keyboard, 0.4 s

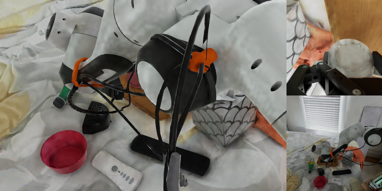R -87 811 678, 68 73 8, -55 43 71, 75. Camera 862, -15 79 60, 98 18 0

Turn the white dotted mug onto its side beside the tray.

> d1 f2 w1 x39
